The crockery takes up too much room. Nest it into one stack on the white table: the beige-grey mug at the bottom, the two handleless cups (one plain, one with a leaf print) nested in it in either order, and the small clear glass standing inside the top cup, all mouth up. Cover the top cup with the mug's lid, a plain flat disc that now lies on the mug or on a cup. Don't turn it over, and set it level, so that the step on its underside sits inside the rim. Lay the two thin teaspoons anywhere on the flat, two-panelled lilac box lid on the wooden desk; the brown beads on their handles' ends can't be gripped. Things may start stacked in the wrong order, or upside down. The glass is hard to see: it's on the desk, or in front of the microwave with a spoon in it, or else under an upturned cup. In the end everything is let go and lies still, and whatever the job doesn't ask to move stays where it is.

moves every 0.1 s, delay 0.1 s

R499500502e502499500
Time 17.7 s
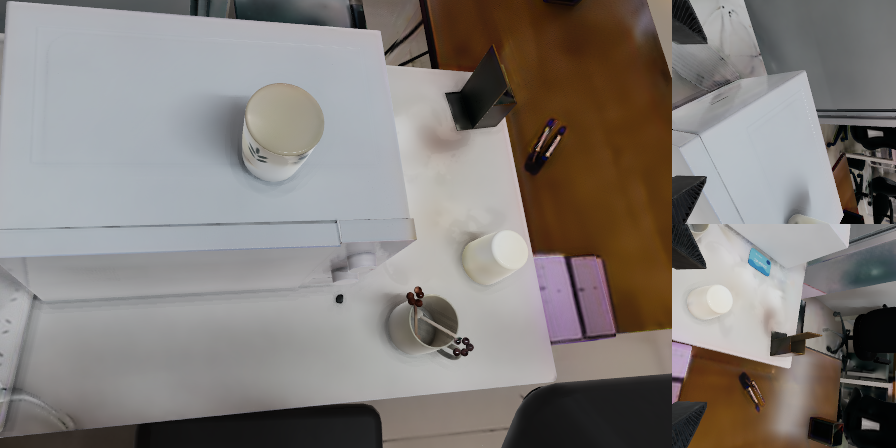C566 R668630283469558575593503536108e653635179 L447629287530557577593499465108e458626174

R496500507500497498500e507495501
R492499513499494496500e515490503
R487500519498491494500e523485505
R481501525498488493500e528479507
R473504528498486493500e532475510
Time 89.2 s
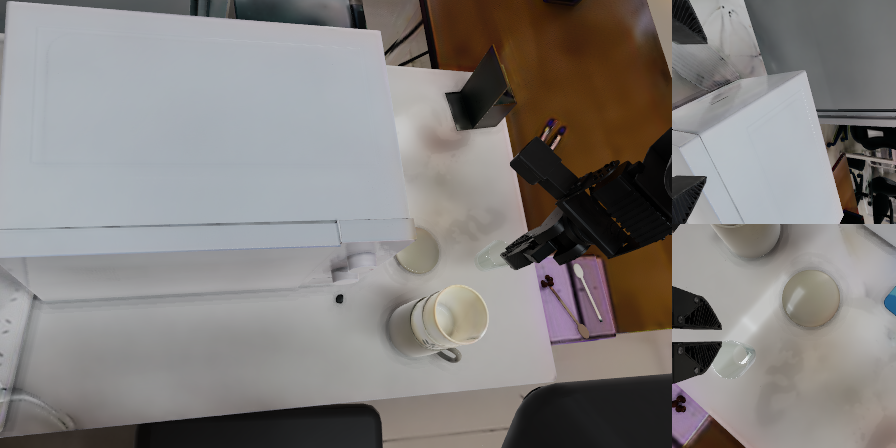C566 R627684306500600501570500571012e672574264 L447629287530557577593499465108e458626174

R501516500
R501516499
R500516498
R500516499
R501514499
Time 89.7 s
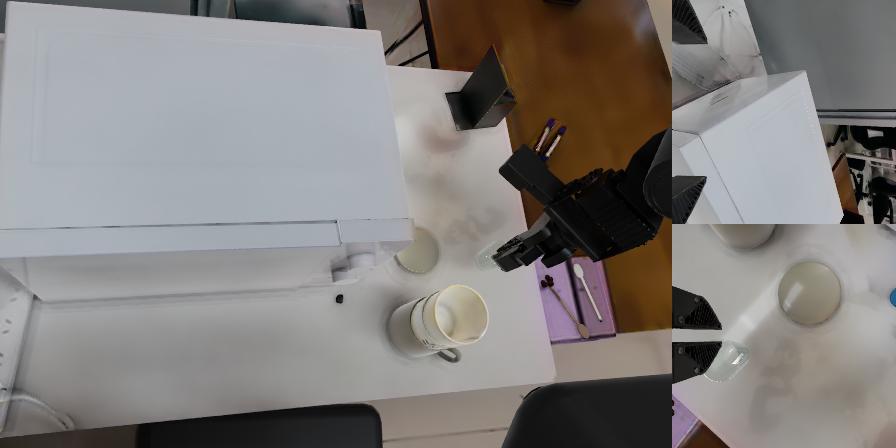C566 R627691306500600501570499571012e671577266 L447629287530557577593499465108e458626174

R501514499
R501515499
R501517498
R501513498
R501506498499501500488
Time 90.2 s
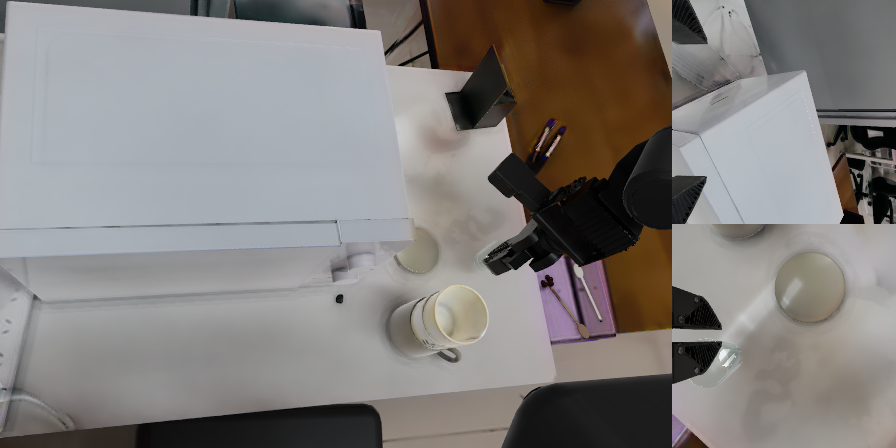C566 R627698307500600501570499571012e669580268 L447629287530557577593499465108e458626174

R500501499499501500488
R500501499500500500494
R500501499500500500494
R500501499500500500494
R500482499
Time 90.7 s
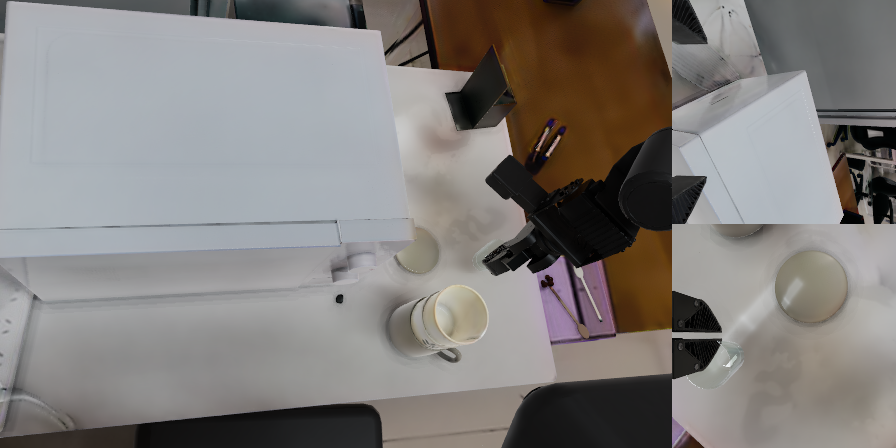C566 R627699306500600501570499571007e669579268 L447629287530557577593499465108e458626174

R500463499
R500447506
R499441507
R500439507
R500439507
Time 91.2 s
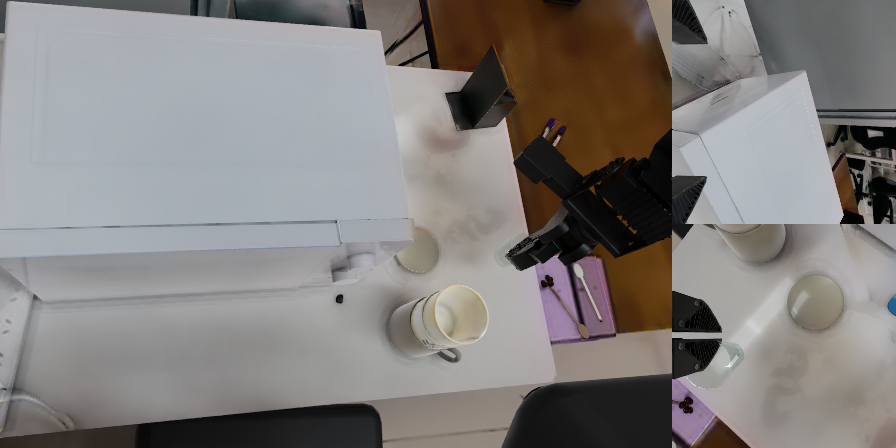C566 R627679304500600498571501571007e672572264 L447629287530557577593499465108e458626174

R500463507
R500486507
R501498501
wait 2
R485491497499496502494e496495503
R450473482497484506494e487482509
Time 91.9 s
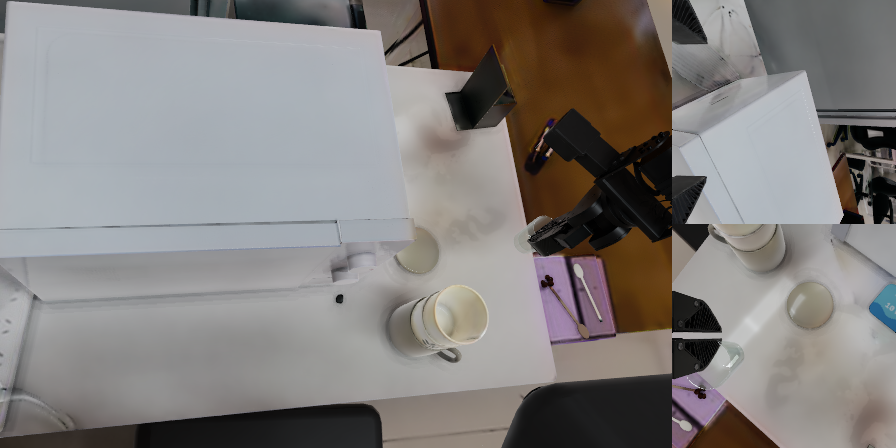C566 R626666305500600500570501571007e671565262 L447629287530557577593499465108e458626174

R420454459495471509494e476466513
R421448437493465506494e469456512
R446457431493468501494e469458508
R474474450495477499494e478471503
R493489480498490499494e491487500
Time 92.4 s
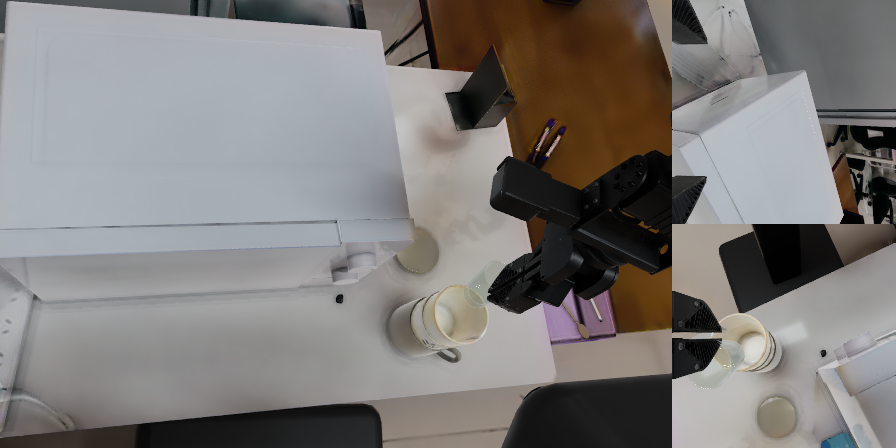C566 R596647279494599484530517594007e661551266 L447629287530557577593499465108e458626174

R499497498
hold
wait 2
R500505500
R501511499
R502516497
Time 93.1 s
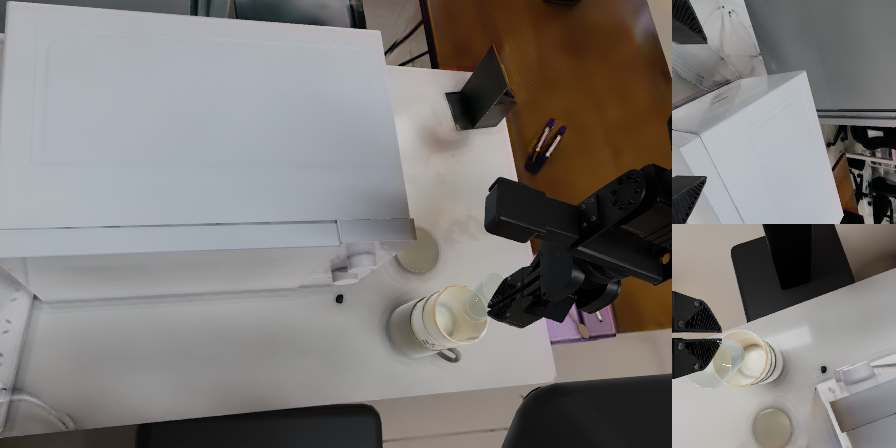C566 R595647277495599484526517595006e659548267 L447629287530557577593499465108e458626174

R502516497e498500502
R501516497e497499502
R502510498
R501510499
R500513499
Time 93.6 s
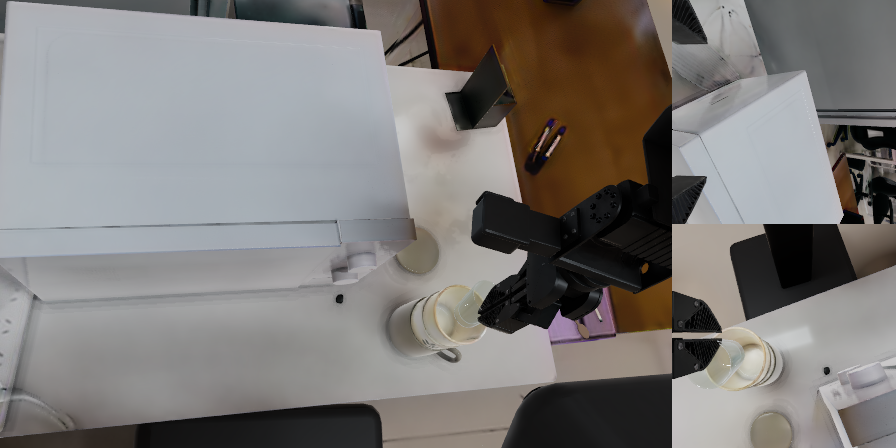C566 R595653276495598483526517595006e658550268 L447629287530557577593499465108e458626174

R501516498
R501517498
R500517498
R500516497
R501516497
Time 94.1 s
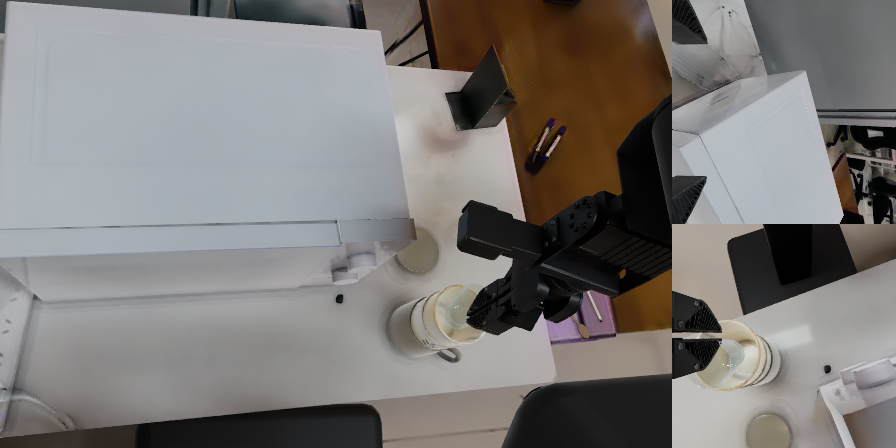C566 R595661277495599484526517595006e658553270 L447629287530557577593499465108e458626174

R501515498
R500515498
R500515498
R500516498
R500516498
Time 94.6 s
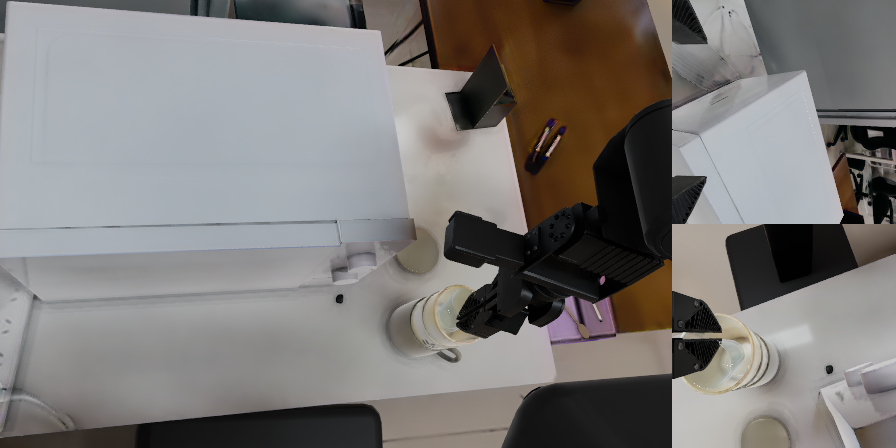C566 R595668276495599484525517595006e657557273 L447629287530557577593499465108e458626174

R501516498
R501516498
R500515498
R500511498
R500508498
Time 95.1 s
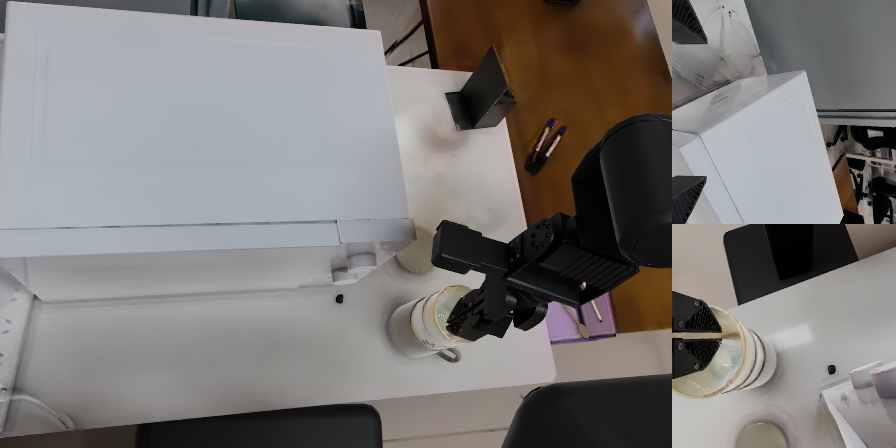C566 R595675276495598483526517595006e657561275 L447629287530557577593499465108e458626174

R500504499500500500514
R500502499500500500505
R500502499
hold
hold
